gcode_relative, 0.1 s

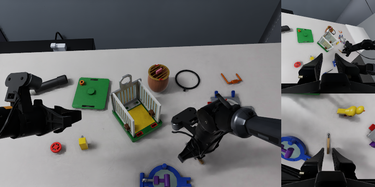R 262 -173 36, 2 0 -100, 50 -87 1, 25. L 290 160 237, 48 -60 -64, -39 -80 46, 37. Camera -8 16 719, 59 -4 -81, -6 -100 0

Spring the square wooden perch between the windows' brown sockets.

T1 G91 G1 X0.0 Y0.1 Z-1.4 A0.0 B0.0 C0.0 S25.6
T2 G91 G1 X0.0 Y0.0 Z0.0 A0.0 B0.0 C0.0 S37.6
